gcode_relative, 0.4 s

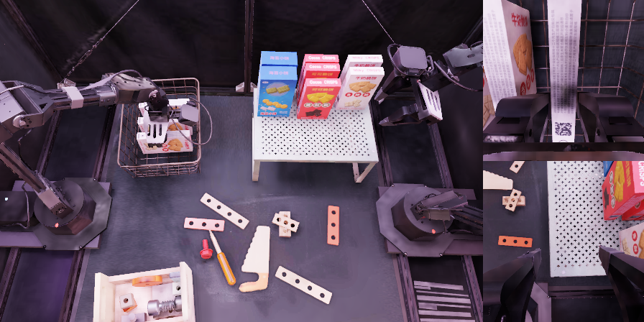R 149 -293 329, 0 58 -81, 100 1 1, 56. L 218 249 64, -1 1 -100, -100 -9 1, 21. Camera -293 8 957, 44 0 -90, 2 -100 1

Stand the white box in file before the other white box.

T1 G91 G1 X-6.1 Y0.5 Z-0.5 A1.1 B0.0 C-0.1 S57.0
T2 G91 G1 X0.0 Y0.0 Z0.0 A0.0 B0.0 C0.0 S0.0
